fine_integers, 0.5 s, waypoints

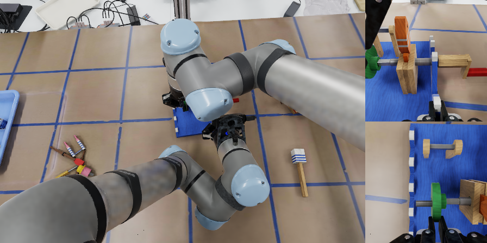R 553 1 89, 5 1 -100, 15 -99 0, 10. L 521 -105 46, 78 9 -61, 12 -99 0, 10. Camera 226 -16 698, 41 4 -91, -2 -100 -5
55341,50,8934,-31289,-2314,-726,977,52062,-10483,4554,-27721,-1615,-13556,956

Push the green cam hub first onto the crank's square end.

55588,-1316,9117,-31315,-2289,-786,0,51990,-10617,4537,-27756,-1589,-13556,7
